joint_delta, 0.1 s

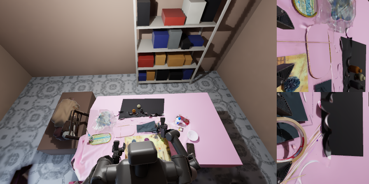R joints -4 -30 15 -107 -60 49 -42, 495 -247 71, 65 -4 -76, -6 -100 1, 93. L joints 38 46 -15 -145 54 30 52, 283 198 128, 71 0 -71, 0 -100 0, 76. Camera -64 6 1385, 62 -1 -78, -3 -100 -2

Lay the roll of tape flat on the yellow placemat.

R620483491396503467476487 L500500500500500500500501
